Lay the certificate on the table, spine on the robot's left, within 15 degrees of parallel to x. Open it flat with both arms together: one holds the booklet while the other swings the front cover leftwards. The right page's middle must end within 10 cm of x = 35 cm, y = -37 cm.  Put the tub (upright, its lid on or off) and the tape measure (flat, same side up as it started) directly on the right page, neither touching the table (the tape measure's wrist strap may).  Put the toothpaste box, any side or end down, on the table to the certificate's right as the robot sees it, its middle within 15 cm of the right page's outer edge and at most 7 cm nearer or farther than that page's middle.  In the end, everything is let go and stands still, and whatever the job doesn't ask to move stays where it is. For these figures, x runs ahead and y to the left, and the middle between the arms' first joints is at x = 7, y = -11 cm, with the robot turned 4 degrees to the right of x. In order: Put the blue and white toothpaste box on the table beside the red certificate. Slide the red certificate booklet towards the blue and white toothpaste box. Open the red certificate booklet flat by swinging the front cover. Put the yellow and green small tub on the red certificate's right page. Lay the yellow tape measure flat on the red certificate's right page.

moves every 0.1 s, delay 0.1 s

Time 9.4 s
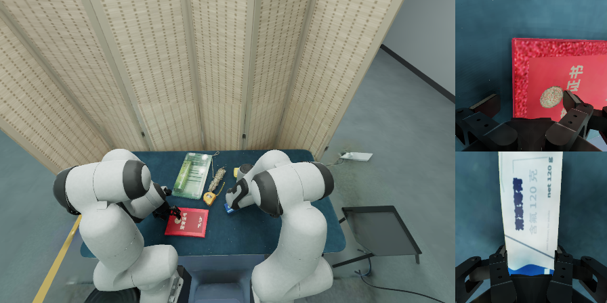C549 R521762380500600500551500414049e542608317 L423764353532592479594467499085e420604316

R500500498
R500500498
R500500498
R501500498
R501500498
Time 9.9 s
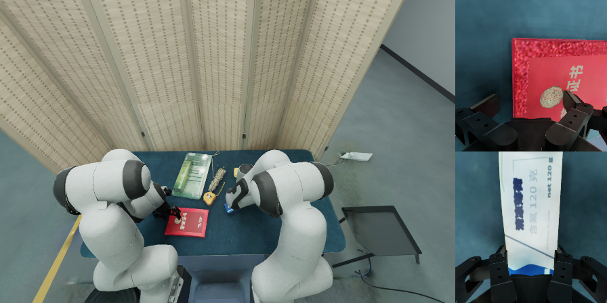C549 R521762380500600500551500414048e542608317 L423764353532592479594467499085e420604316

R500500498
R500500498
R501500498
R500500498
R500500498
R500500498
R500500498
R500500498
R500500498
R500500498
R501500498
R501500498
R501500498
R501500498
R501500498
R501500498
R501500498
R501489498 L503499499
R501477498 L505499499
R502463498 L508499499
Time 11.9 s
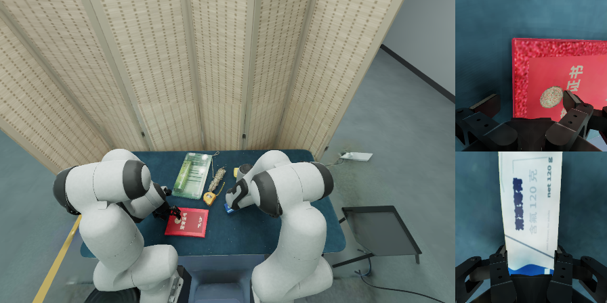C549 R521762380500600500550500413048e542608316 L423764353532592479594467499085e420604316

R502449499 L510499498
R501450500 L509500498
R514458495500494501490 L509500498
R527468490500487502490 L509500497
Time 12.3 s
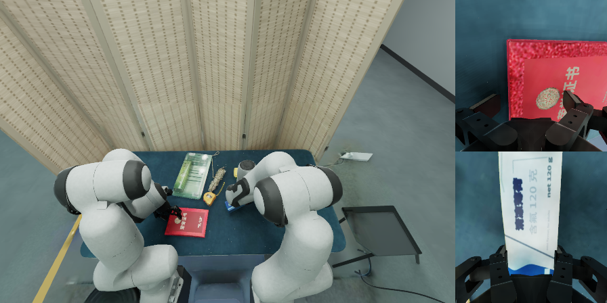C549 R523751380501600500550500413048e544603308 L425764353533592480594466499085e420604316

R532478488499486502490 L509500497
R539485486499484502490 L509500497
R541489486499482501490 L509500496
R543490486499481501490 L510500496
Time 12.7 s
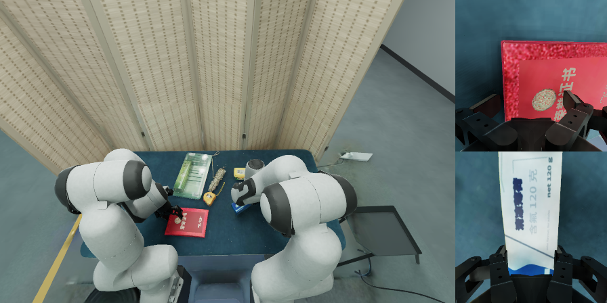C549 R532749377501600500560499420048e546601302 L426764354533592480594466499085e421604316

R531490491500486501490 L509500496
R532490493501485502490 L510500496
R534490493501483502490 L511499495
R541491492501481502490 L512499495
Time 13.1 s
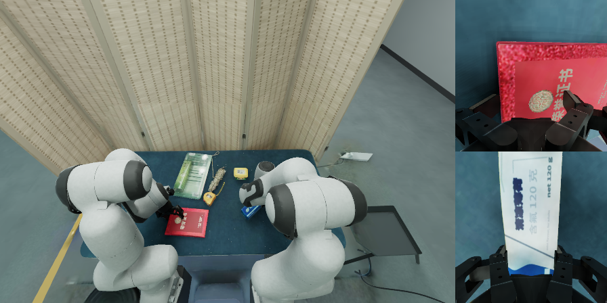C549 R543749373501600498571498429048e549599299 L427764354533592480594466499085e421604316

R532491495502486502490 L511499495
R534492494502486502490 L512499494
R535492494502484502490 L513499494499501502500
R541492493503481502490 L514499493
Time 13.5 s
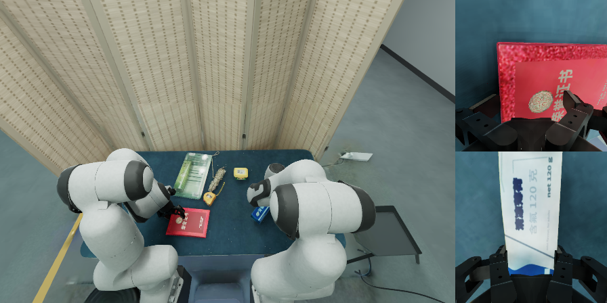C549 R556749369501600497581497441048e552599297 L429764354533592480594466498085e422604316

R532492497503486501490 L512499493
R534492496503485501490 L513499493
R536492496503483501490 L513499493
R542493494503481501490 L514499493
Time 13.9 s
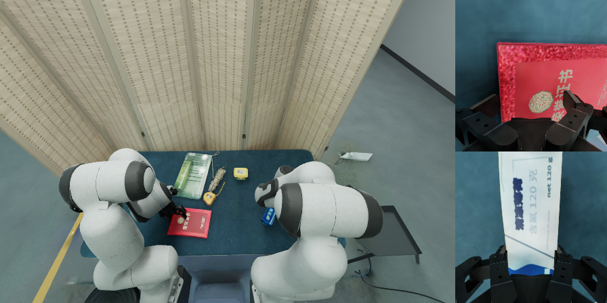C549 R565749366501600497587498451048e554599296 L431765354533592480594466497085e423604316

R534492497503485501490 L512499493
R536493496503485501490 L513499493
R538493496503483501490 L513499493
R543493494503481501490 L515499493499500502500
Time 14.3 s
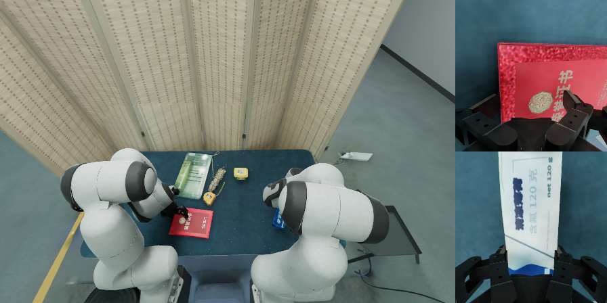C549 R577749363501600497594498466048e557599295 L434765354533592480594466497085e423604316

R534493497503486501490 L512499493
R536494497503485501490 L513499493
R538494497503483500490 L513499492
R545495496503481500490 L514499492
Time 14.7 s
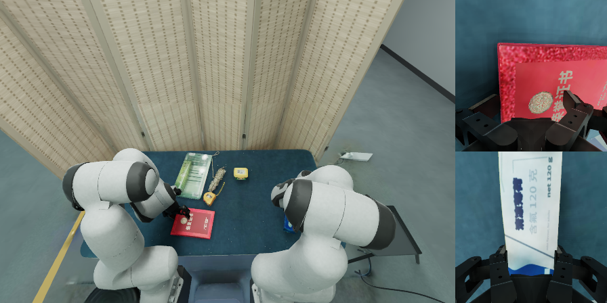C549 R587749359500600497598499479048e559599294 L436765354533592479594466496085e424604316

R537495499503486500490 L512499492
R539499499503485500490 L513499492
R541503500503483500490 L515499492499500502500
R535504502502485501490 L514499493
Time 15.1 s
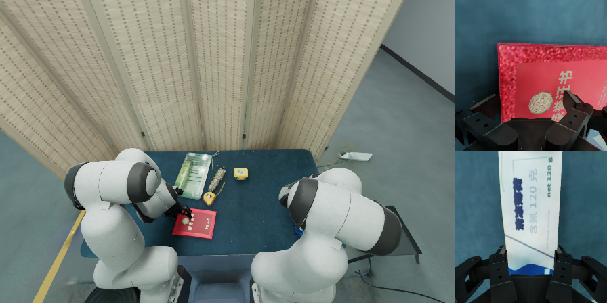C549 R596749356501600498600499491048e561599294 L439765354533592479594466496085e425604316

R529514505502490500490 L515499493
R521522508502493500490 L517499493
R514526510502495500490 L518499492498500502500
R510528510501496500490 L519499492
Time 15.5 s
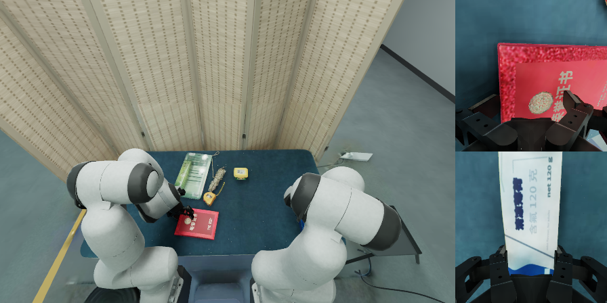C549 R602753354500600499600500499048e563600298 L442765354533592479594466495085e426604316

R508524512501497500490 L520499492
R508521513501497500490 L520499493499500501500
R508513513502497500490 L520499493
R508506513502497500490 L520499493499500502500
